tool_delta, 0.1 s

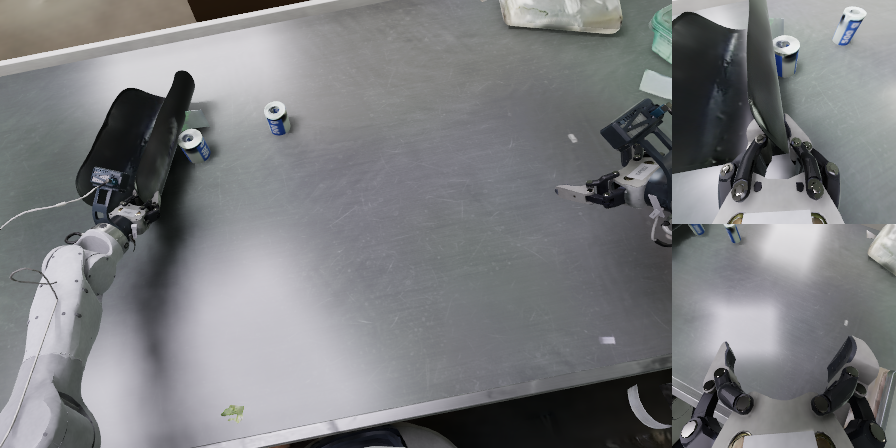R 340 599 385, -47 56 68, 82 -2 57, 126. L -475 801 495, 24 40 89, 97 -2 -25, 7. Camera 874, -8 89 45, 100 9 0

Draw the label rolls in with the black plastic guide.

L500524506492499504493
